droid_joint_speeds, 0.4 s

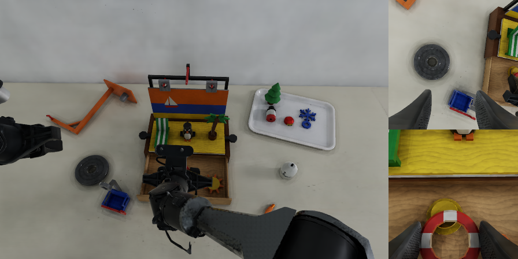R joints 56 128 -79 -63 38 107, 371 28 36, 64 -2 -77, -2 -100 1, 53. L joints 1 75 -61 -12 54 -4, 318 274 236, 44 -15 -88, 13 -96 23, 42. Camera 91 -20 628, 58 2 -81, 4 -100 0

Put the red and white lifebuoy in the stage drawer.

[0.00, 0.00, 0.00, -0.01, 0.00, 0.01, 0.51, 0.00, 0.00, 0.00, 0.00, 0.00, 0.00, 0.56]
